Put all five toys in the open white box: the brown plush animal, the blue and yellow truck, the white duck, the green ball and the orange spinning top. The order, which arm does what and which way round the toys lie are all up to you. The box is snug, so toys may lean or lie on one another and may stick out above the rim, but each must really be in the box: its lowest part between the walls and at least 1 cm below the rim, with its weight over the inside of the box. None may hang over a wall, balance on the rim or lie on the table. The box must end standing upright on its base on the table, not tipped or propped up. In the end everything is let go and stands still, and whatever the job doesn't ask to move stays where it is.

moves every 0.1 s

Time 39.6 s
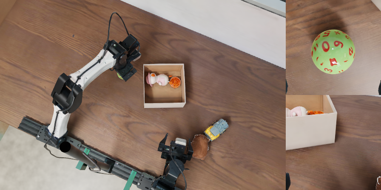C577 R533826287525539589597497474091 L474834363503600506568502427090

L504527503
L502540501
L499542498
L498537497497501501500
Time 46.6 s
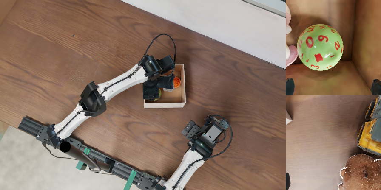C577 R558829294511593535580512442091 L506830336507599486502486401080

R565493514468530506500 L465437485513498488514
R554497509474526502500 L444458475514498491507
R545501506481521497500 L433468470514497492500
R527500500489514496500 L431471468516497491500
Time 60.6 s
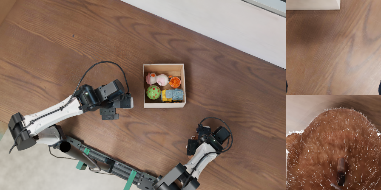C577 R557849275497600505599504489071 L471811319529594515505514401090

R499491503500502500494
R497482506500504501504
R493461518500509501500
R493442531502514499500
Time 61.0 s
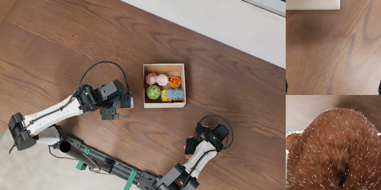C577 R553844276492600500599507485071 L471811319529594515505514401090

R492430545505520497500
R489427549505526498500
R483433553504531500500
R479441557504535502500
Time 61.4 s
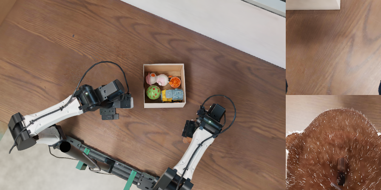C577 R549822291495600503594505466071 L471811319529594515505514401090

R474463560502538505500
R471478562501541507500
R467489563500543508500
R465493564499545509500
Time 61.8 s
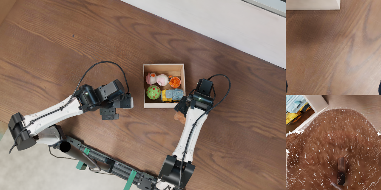C577 R540815312493600504576508436071 L471811319529594515505514401090

R464494564499546509500
R464495564499546509500
R464495563500545510500
R465495563501545510500
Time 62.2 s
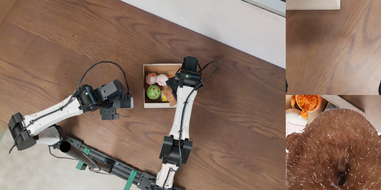C577 R531816331490599506548510413071 L471811319529594515505514401090

R469499554500540509500
R473503546499534509500
R479522536497527508500
R483538531496522506500
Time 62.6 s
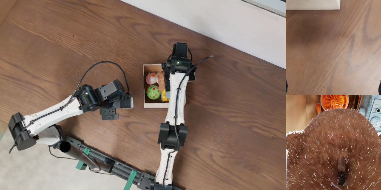C577 R523820348486599509512511401071 L471811319529594515505514401090

R487542522496515505500
R490538516497510504500
R493527507498506503500
R494522502498503503500
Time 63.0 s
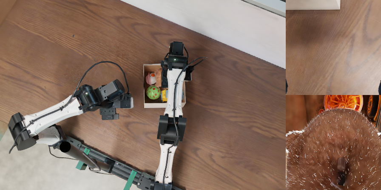C577 R522831354485598509502510401071 L471811319529594515505514401090

R494516499498501502500
R494510498498500502500
R494505499
R494503500
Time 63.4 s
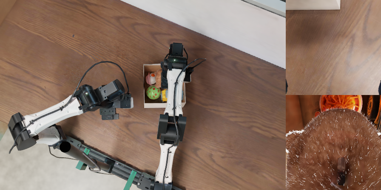C577 R522834354485598509500509400071 L471811319529594515505514401090

R494503500
R494503500
R495503500
R497503500
R498503500
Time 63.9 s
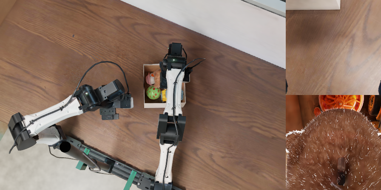C577 R521834354484598508501508400071 L471811319529594515505514401090

hold
hold
hold
hold
R501499500500500500519
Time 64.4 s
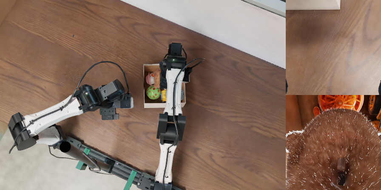C577 R521835354483598508501508400074 L471811319529594515505514401090

R501499500500500500519
R500491499500500500511
R500482498
R501462493502500496500
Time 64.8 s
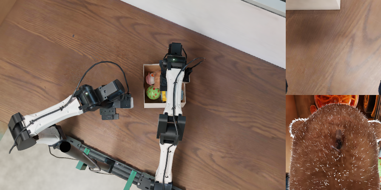C577 R520833352483598506501506400088 L471811319529594515505514401090

R501446489505501491500
R502434481508501485500
R504420477512501480500
R508423477513502479500
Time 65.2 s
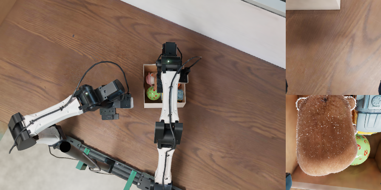C577 R518818347493599509503509400088 L471811319529594515505514401090

R511440477510503481500
R513468484505503486500
R512486489501503490500
R511492492501502493500
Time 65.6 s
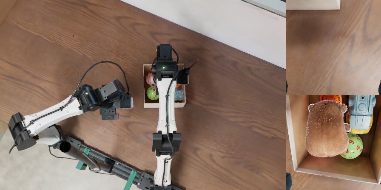C577 R519809344504599514503514401088 L471811319529594515505514401090

R509491493501501495500
R507490492501501496500
R506487494502501496500
R505487495503501497500
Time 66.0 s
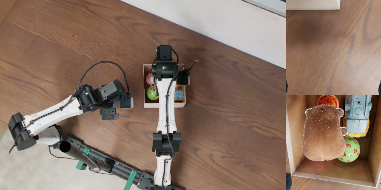C577 R520809343506599514502514401088 L471811319529594515505514401090

R504489497502501498500
R502494498
hold
R500500502
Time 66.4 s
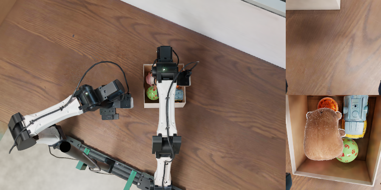C577 R521806341508599515502515401088 L471811319529594515505514401090

R500500502
hold
hold
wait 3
R500502501
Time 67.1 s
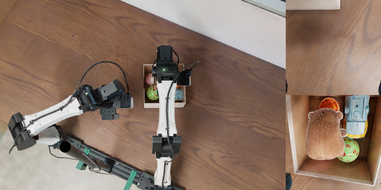C577 R521806342508598516502516401088 L471811319529594515505514401090

R500503500
R500503501
R500503500
R500503500
R500503500
R500503500
R500503500
R500503500
R500503500
R500503500
R500502500
hold
